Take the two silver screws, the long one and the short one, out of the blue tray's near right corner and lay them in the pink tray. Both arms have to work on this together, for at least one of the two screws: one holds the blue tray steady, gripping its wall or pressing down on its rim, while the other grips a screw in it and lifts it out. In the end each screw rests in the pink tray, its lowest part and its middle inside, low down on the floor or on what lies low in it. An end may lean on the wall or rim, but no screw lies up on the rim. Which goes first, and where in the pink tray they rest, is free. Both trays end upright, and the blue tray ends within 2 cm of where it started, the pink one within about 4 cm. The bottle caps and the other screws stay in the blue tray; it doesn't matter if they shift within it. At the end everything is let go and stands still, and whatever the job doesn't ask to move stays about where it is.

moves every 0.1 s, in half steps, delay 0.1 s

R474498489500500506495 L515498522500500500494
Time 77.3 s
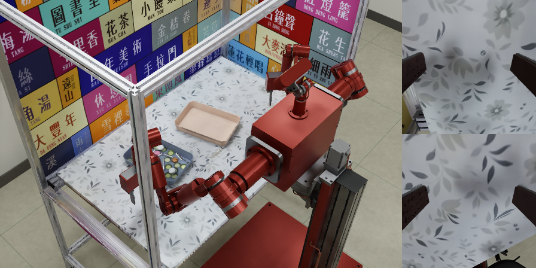C546 R593920714499600500600501509094e598895673 L442918579500600500571500571094e471893548

R450494484501500510495 L528496545500502500494
R417492473499498514489 L546492572500504500486
R392490464499498520490 L560490594500502500488
R378488457498498524486 L568488609501504501482
R374488456498498524489e478482453 L574488614501504501485
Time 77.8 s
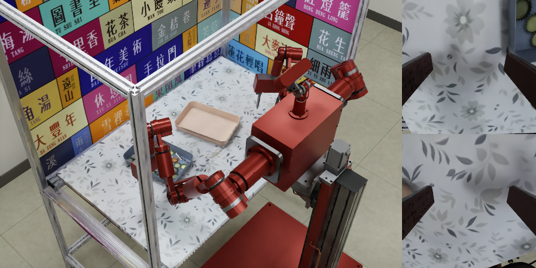C546 R572919706486599498599514510079e591891664 L454917595501600500571499570074e477890559

R373488454498496524486e498502477 L574488614500504500481e525464559
R374488456499496523488 L572486613500504500485e515456554
R374488456499498523485 L568486609501504501475
R373488457498498524489 L568488606501504501479
R373488457498496524486 L556500584500504500492
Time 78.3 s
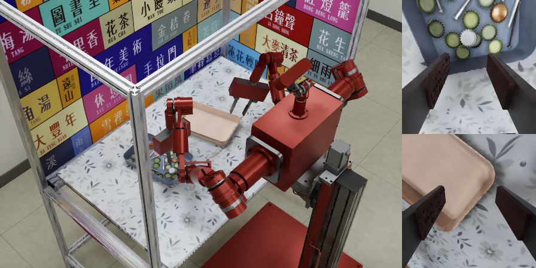C546 R537915692465594494593535511054e588890656 L473915625502600500572499569037e485881575

R374488459499498525488e504506507 L540512561e495466521
R373488457499498525486 L525524539e480482502
R373488457499496523489 L516530523
R373488460498498524485e494494517 L508518512
R371486459498498524488 L501502504
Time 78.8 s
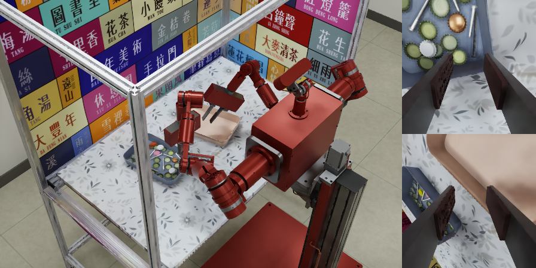C546 R502913678446583489583555512030e587889656 L482919637502600500573499568033e486875580

R373486460498498524486 Le468486495
R371482459499498525489 Le459482491
R380486462499500523483 L494500500
R385488465499500523486
R413500477499498517500
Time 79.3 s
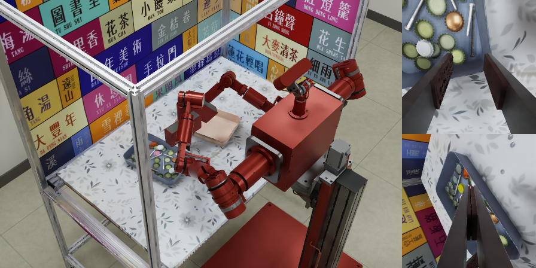C546 R469911665430570486569571512000e583884660 L482919638502600500573499568033e482873579

R440508488498500513500 Le462478492
R456518494500502508500 Le459476491
R466526499
R481514504
R494498508
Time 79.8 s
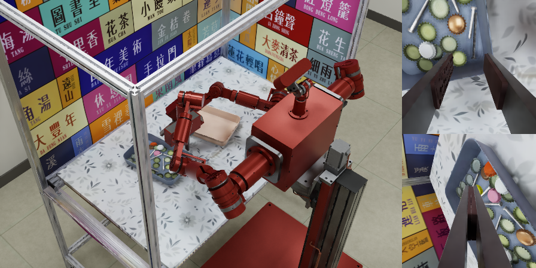C546 R455916660425565485564576511000e579878664 L481919638501600500573500568033e478871578

R497494508
R498496507
R498496507
R497496508
R498496504
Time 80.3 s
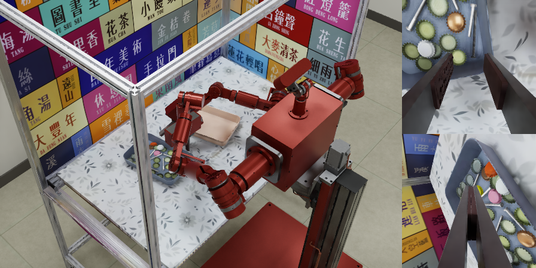C546 R455916660425565485564576511000e579878664 L482920637501600499573500568033e478871578

hold
hold
hold
hold
R497518511 L505516506499502501477
R494536520 L509532513499504501477
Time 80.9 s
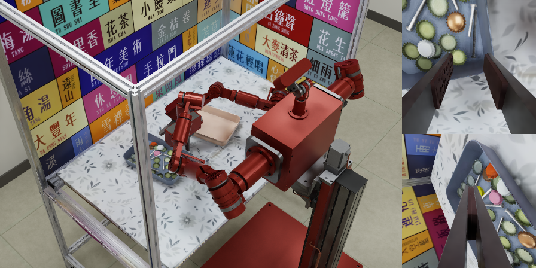C546 R454916661425564485563577512000e579878664 L482920638501600499573500568025e478871577

R497542514 L507542510500502500491
R500544506 L504548504e493510490
R500532503 L501546501e489508488
R500522500 L499542499
R503518500 L500522500
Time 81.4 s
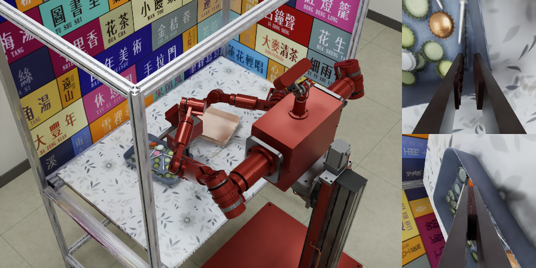C546 R454926664425564485563577512000e579878665 L483931640501600500574500567009e478873577

R506514500 L500504500
R504508499
R503506500
R501504501
hold
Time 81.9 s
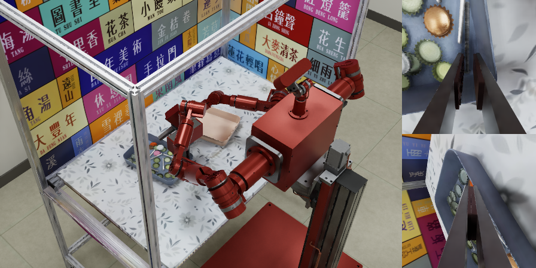C546 R453926664423563485562578511000e580879665 L483933639501600499574500567009e478874576

R503506500
R503504500
R503504500
R501504499
R501504499
R503504500
R503504500
R503504500
R503506500
R500504500 L499508499500504500500
L497516497501506501500
R503504500 L497518497
R503504500 L499518499
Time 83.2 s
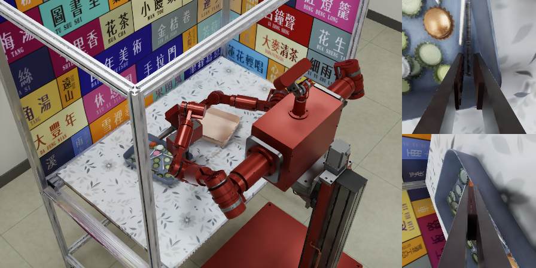C546 R453926664423563485561578511000e579878665 L483935639500600500576500566009e478875575

R503504500 L500512500
R503504500 L500508500
L500504500499500499491
L500502500500500500491
hold
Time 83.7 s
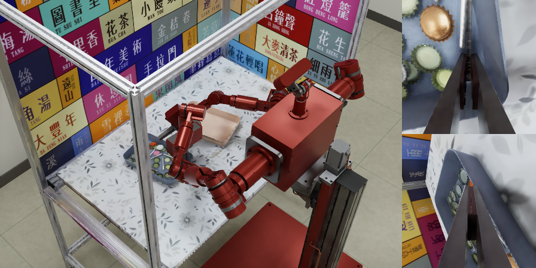C546 R453926664423562486561578511000e580879665 L482937639500600500576500565004e478876575

hold
hold
L500490500
L500480500
L500468500
L499458501
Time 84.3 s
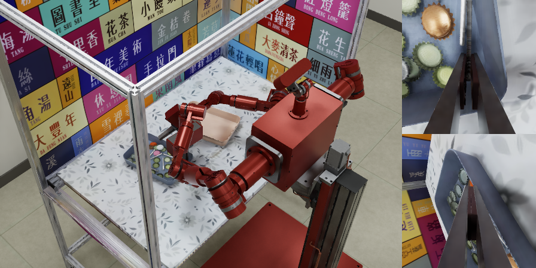C546 R453926664423562486561578511000e580879665 L482935639500600499576500565004e478875575

L503450503
L505442506
L511456512
L516472515
L511484509
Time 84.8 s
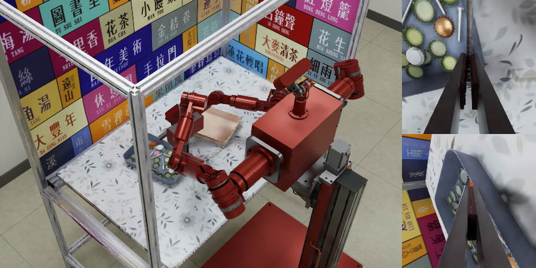C546 R453926664423562486561578511000e580879665 L484922641500600500576500565004e477869578

L501496501e493488501
Le492492500
hold
hold
hold
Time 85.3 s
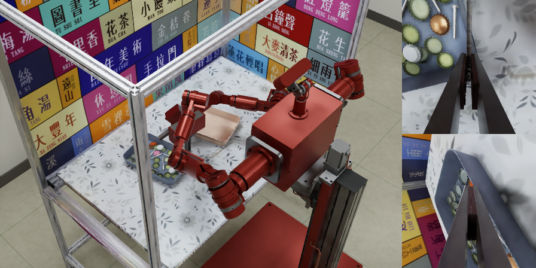C546 R453926664423562486561578511000e580879665 L485921642500600500576500565004e478867580

hold
R506480503 L518500519503498494497
R508458506 L537500537509494489497
R533460524503500492500 L563498562518490484497
R557460540503500486500 L579500579522488480497
R579470558504502480500 L589500590523486478497
R598484567505502476500 L592498592525486477497e526494517
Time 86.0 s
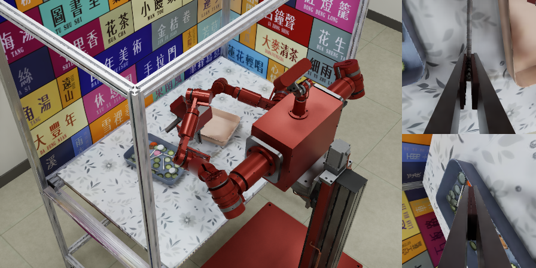C546 R464918670430570486569572512000e582881669 L500921657513598514569481570004e483867583

R602484572504502477500 L592498590522488477497e509484513
R602486572502502476500e522506556 L583500584521488478497
R602484572505502476500e520498560 L561510563518490484497
R602482572505502476500 L542520543513492488497
R598482570504502477500 L523542522506496495497
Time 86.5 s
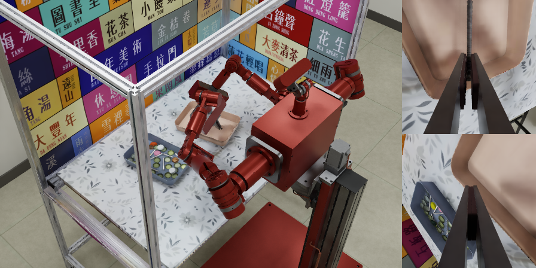C546 R492915689448585490584553514000e588883681 L521922678528589535554455571004e487865586

R595482570504502477500 L508560506
R576486552503502483500 L503550500
R552488539503502489500e507494516 L500534500
R528496518500500494500e500496503 L500516500
R506500503
